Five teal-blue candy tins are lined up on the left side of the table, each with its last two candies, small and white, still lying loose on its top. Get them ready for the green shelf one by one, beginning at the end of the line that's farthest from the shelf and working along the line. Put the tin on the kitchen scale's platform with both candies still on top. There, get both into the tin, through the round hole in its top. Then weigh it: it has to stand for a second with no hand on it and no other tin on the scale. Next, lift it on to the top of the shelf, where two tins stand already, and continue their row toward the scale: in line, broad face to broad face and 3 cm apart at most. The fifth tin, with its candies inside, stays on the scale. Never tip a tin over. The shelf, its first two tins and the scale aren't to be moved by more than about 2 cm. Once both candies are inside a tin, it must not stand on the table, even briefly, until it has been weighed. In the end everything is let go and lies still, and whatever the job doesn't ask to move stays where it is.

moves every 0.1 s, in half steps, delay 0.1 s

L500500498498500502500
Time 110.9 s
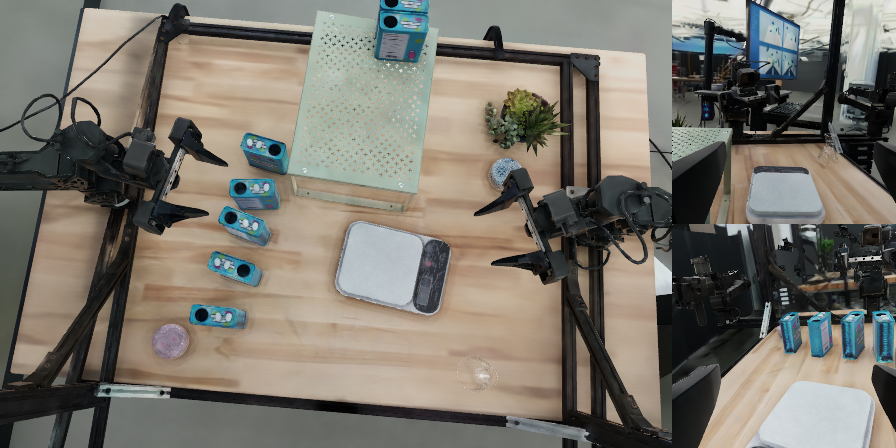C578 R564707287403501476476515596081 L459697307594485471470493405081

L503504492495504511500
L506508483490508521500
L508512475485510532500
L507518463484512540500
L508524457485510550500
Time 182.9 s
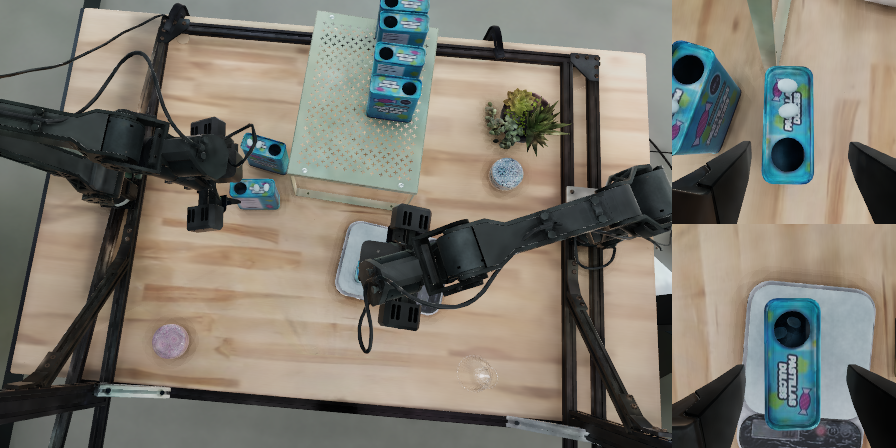C578 R526718277466594508516497599054 L462724315549587501501501400053

R512494499502500522500
R510496497502500520500
R510496497504500518500
R510496499504500518500
R510496499504500518500
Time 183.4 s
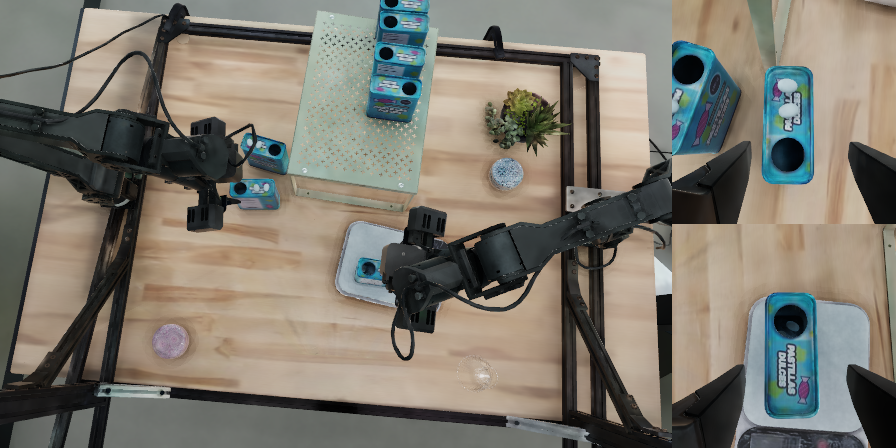C578 R528717276452587510516497599054 L462724315549587501501501400053

R506498499501500512500
R506498499501500510500
R508496497501500512500
R504498500501500510500
R504498500501500510500
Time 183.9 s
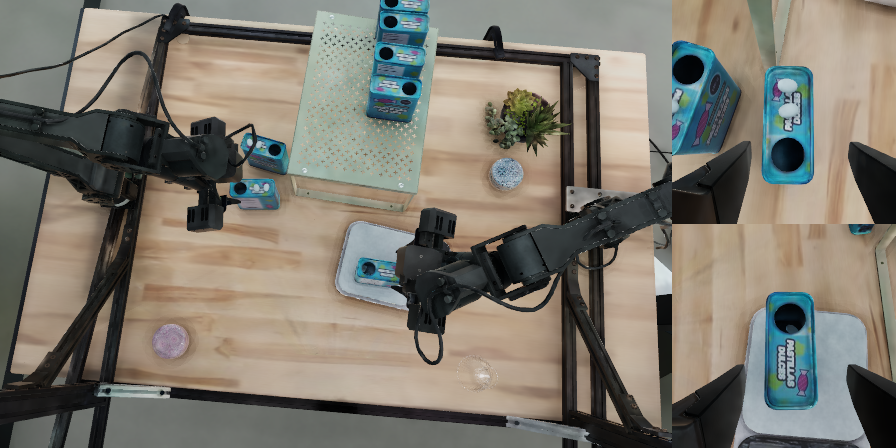C578 R530716276442581512516497599054 L462724315549587501501501400053

R508498499503500510500
R506498497503500508500
hold
hold
hold
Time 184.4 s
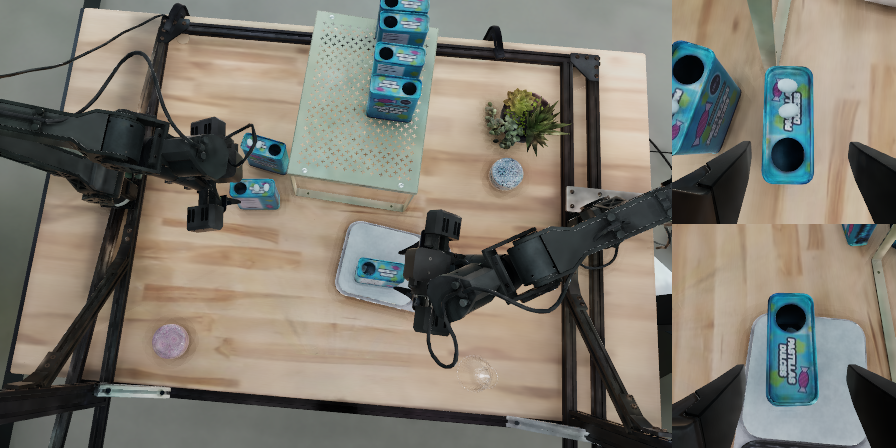C578 R531715276438577513516497599054 L462724315549587501501501400053

hold
L510500501
L522502502
L528504503500502500500
L527504505
R494508501 L525508506500504500500
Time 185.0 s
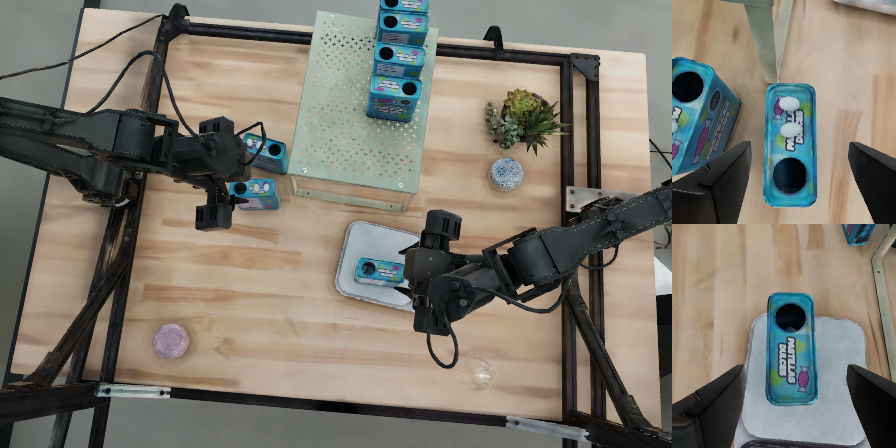C578 R531715276438577513516497599054 L466724316550587500500500400053

R488516503 L524512504
R486522501500502500500 L518518502
R488524501 L512522501
R490524501 L502528502
R492524501 L500528500
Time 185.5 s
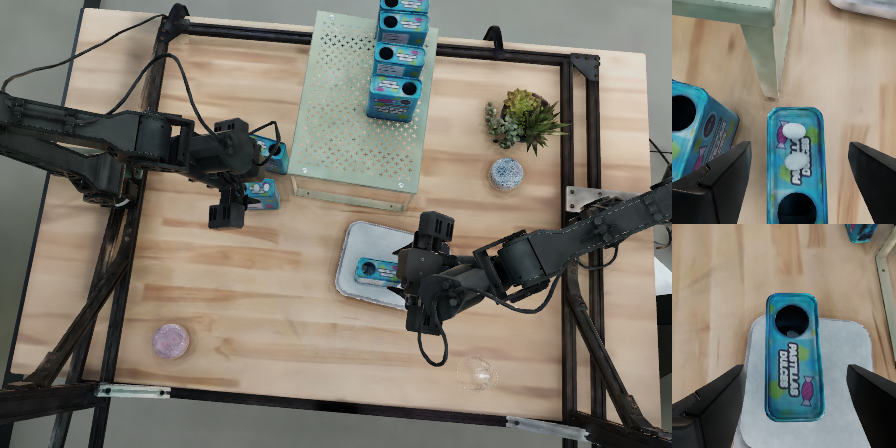C578 R528720276438577513517497598054 L471728316550587499498500400053

R496516500 L500520500
R498516502 L500518500
R498518500 L500518500
R496516500 L498520500
R496514500 L498518500
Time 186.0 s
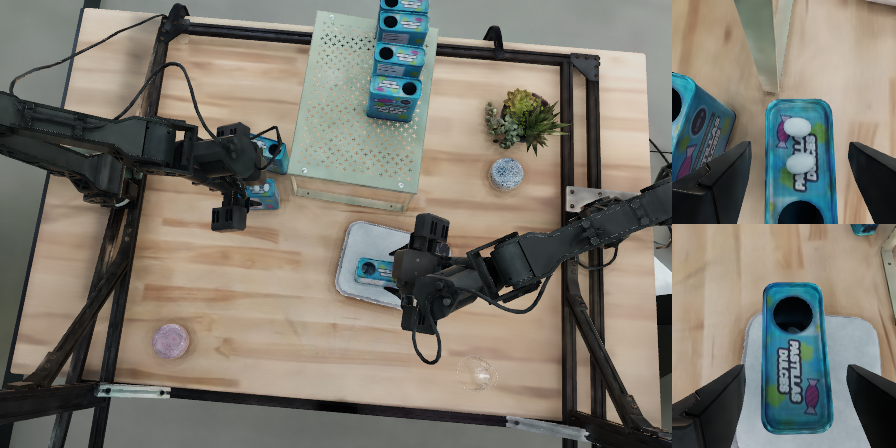C578 R527724276438577513517497598054 L471733317550587499498500400053

R498516500 L498518500
R498514500 L500516500
R498512500 L500514500
R498506500500500500471 L500508500500502502470
R498504500500500500471 L500504500500502500470
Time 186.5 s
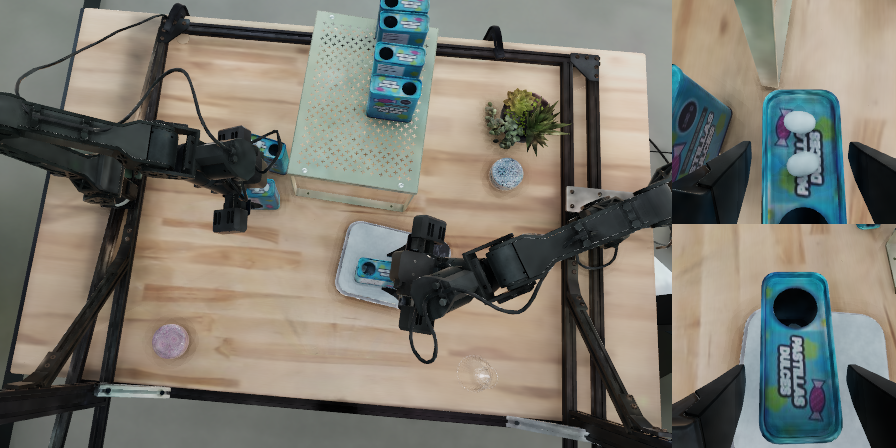C578 R527727276438577513517497598048 L470736317550587499498500400048

R500502500500500500481 L500502500500500500481
R500500500500500500489 L498502500500500500490
R500500500500500500489 L498500500500500500490
R500500500500500500489 L498502500500500500490
R500490500 L500496502
R500482500 L500490500
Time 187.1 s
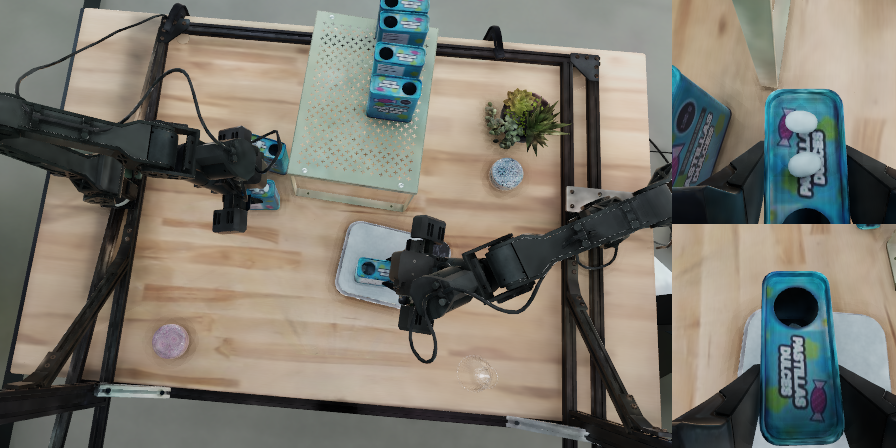C578 R527727276438577513517497598036 L470736317550587499497500400035

R500472500 L500486500
R498466500 L502482500
R498478500 L502486500
R500490500 L502492500
hold
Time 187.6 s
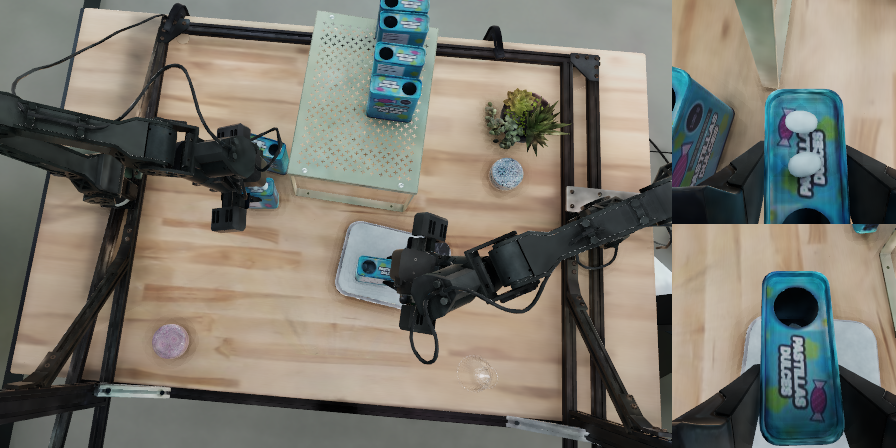C578 R527723276438577514517497598036 L470734317549587499498500400035

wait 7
R498490502 L503500490
R500480502 L506500477
R500474502 L509500473500502500490
R500474504 L510500475
R501476506 L510500475500502500490
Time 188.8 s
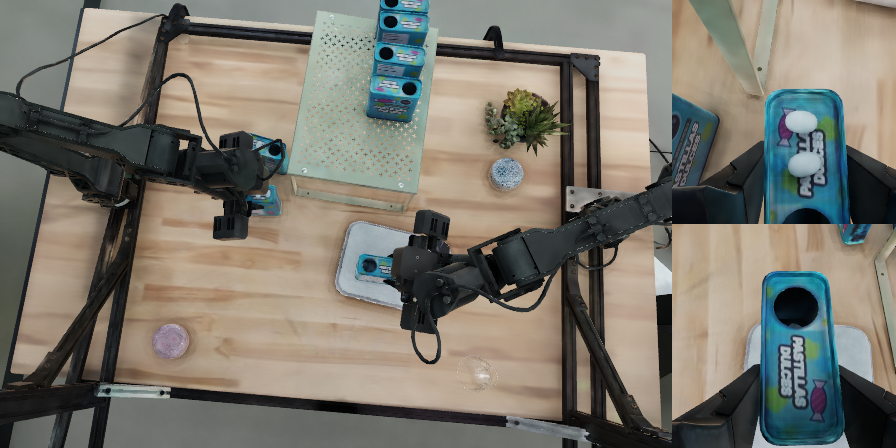C578 R527718277438577513518497598036 L472734313550587498496500400035

R499478510 L509500473
R499478514 L509500473500502500490
R501478514 L507500473500504500490
R501478514 L507502473
R501478514 L507502473
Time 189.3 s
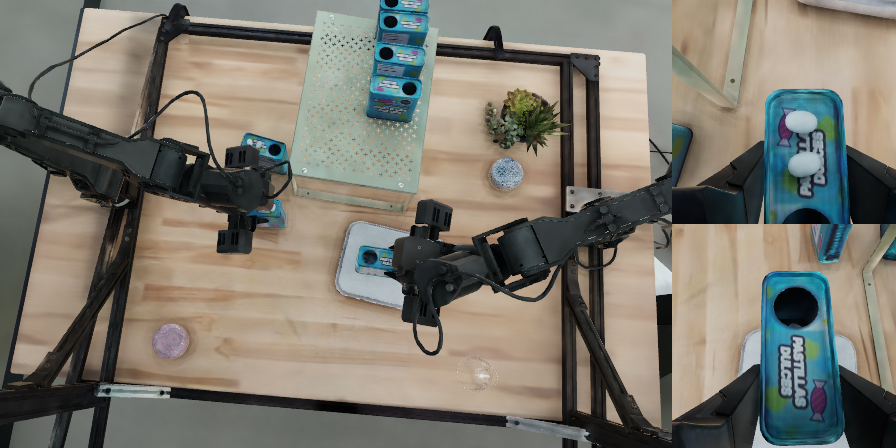C578 R526713279438577513518497598036 L474733306550587497494501400035

R502478516 L509502473500502500490
R502480516 L509500473
R502480516 L509502473
R502482516 L509500473500502500490
R500482518 L508500475
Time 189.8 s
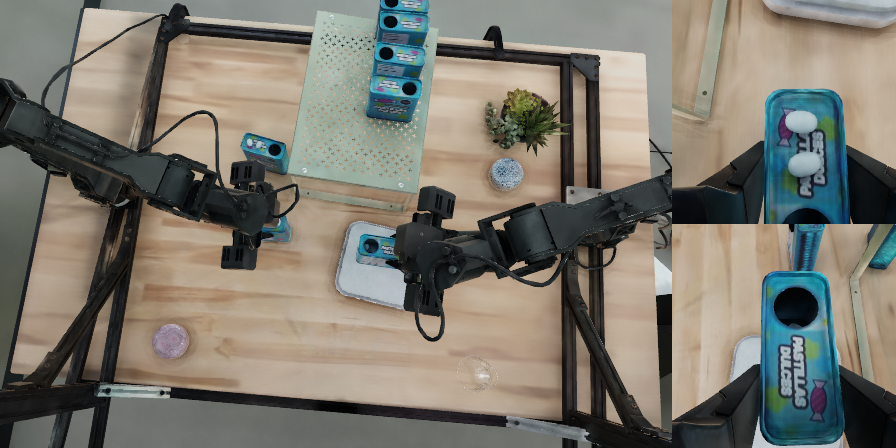C578 R527707283438577513518497598036 L476734299550587497493501400035

R502482518 L509500473500502500490
R502480518 L509502473502502500490
R502482518500498500490 L509502473500504500490
R502484520 L514500477
R500482520 L516500478
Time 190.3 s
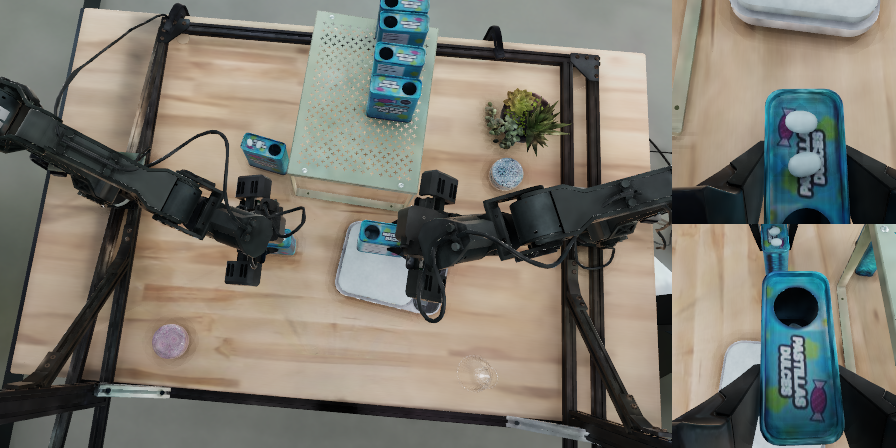C578 R527703288438577513517498598036 L479734293550586496490501401035

R502482518 L520500482500502500490
R502482518 L523500486
R502482518 L525500490500502500490
R500482520 L525498492
R500480518 L525496492502504500490
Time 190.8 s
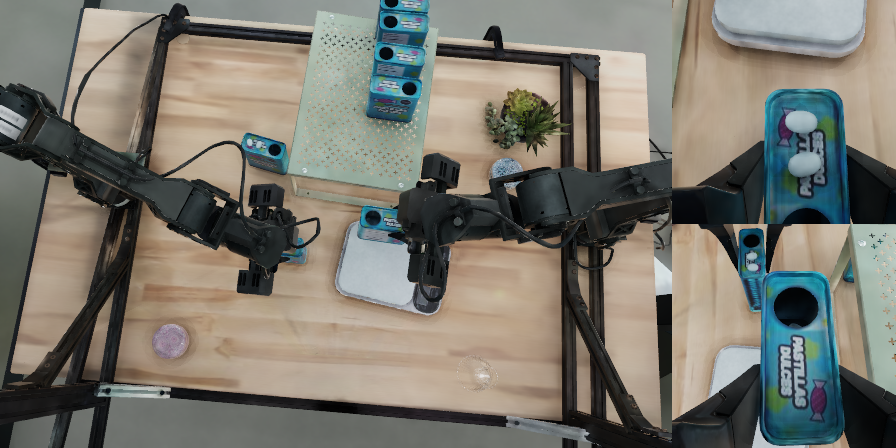C578 R527698293438577512517498599036 L484733289550586495489501401035

R502482518 L525492494
R502484520500498500490 L524490494
R502486520 L524486494500502500490
R500486520 L524486494
R502486522 L523486492500504502490
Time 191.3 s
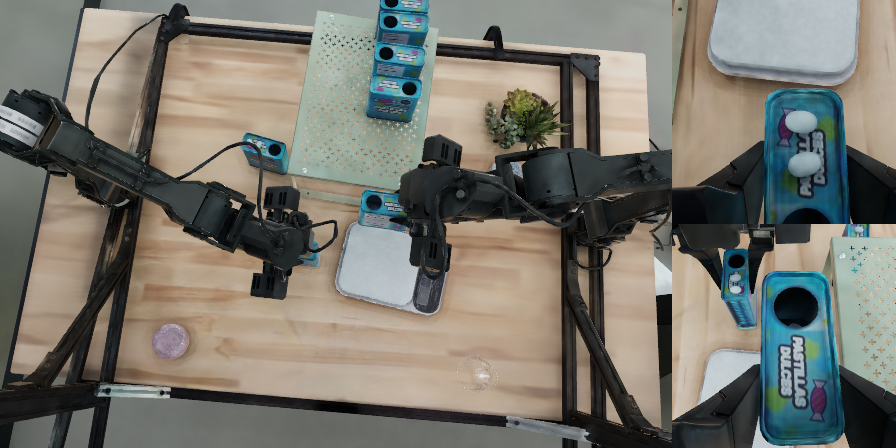C578 R527694298438577512516498599036 L491730287551586494487501401035

R502488522 L521486492
R502490524 L524488494
R500494524 L524490494
R500492524 L525490494
R500496522 L524492494500502500490
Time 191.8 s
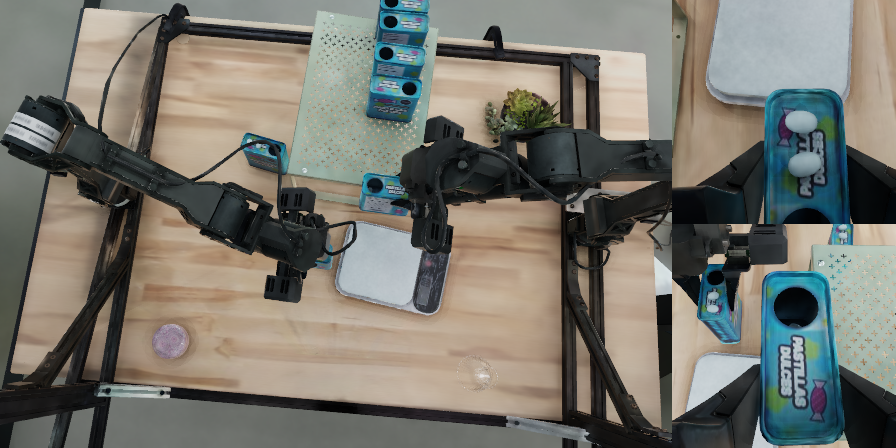C578 R527691304438577512517498599036 L497727285550587494486501401035

R500498524 L525494494
R500500524 L525498492
R502500524 L527498491
R502500524 L525500492
R500500524 L527498493
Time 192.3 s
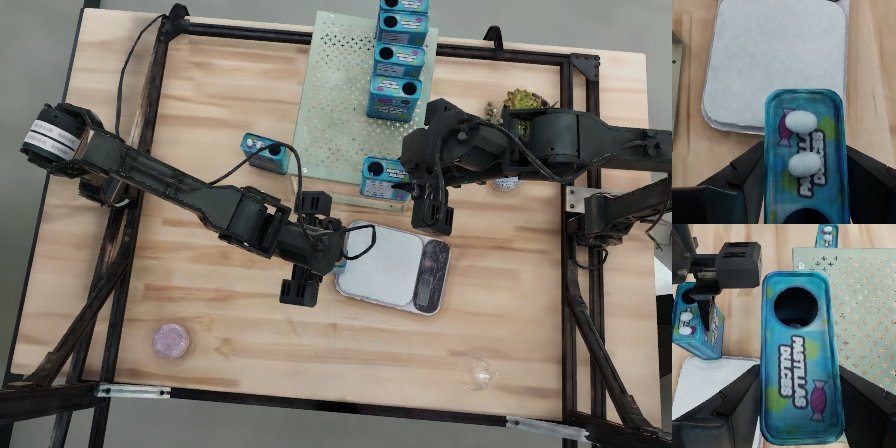C578 R528691310438578511517499599036 L503726283550586493485501401035

R500500524 L527500493
R500502526 L527500491
R500502524 L527500493
R500502524 L525500494
R500502524 L525500492
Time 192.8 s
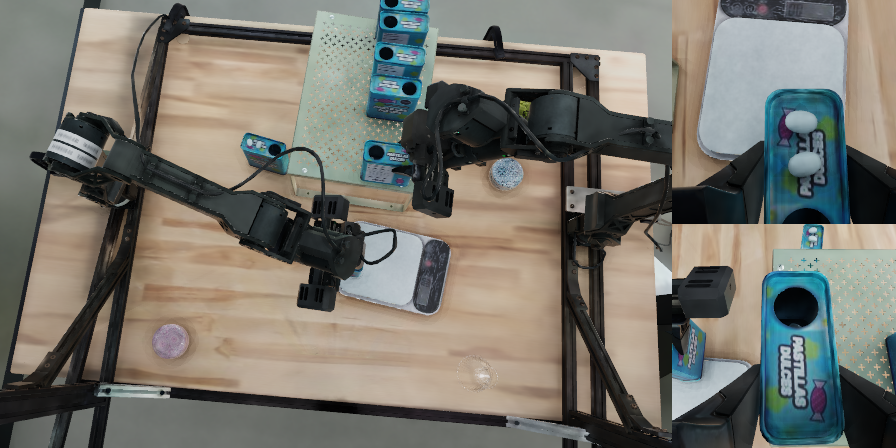C578 R528691316438578511517499599036 L510726282550586493485501401035

R502504526 L527502491
R500502524 L527502493
R500504524 L527500493
R500502524 L527500491
R500500526 L525500492
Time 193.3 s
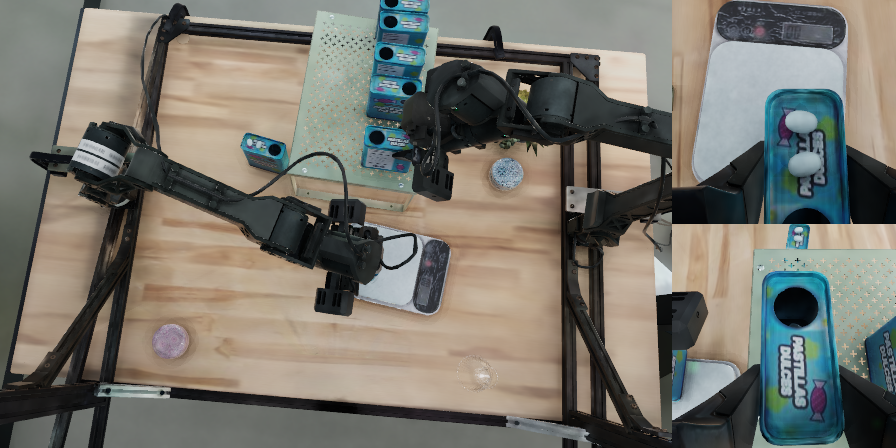C578 R529692323438578511517500599036 L518726279550587493485501401035

R500502524 L525500492
R500502524 L527500493
R500502526 L527500493
R501502528 L527500493
R500506526 L527502491
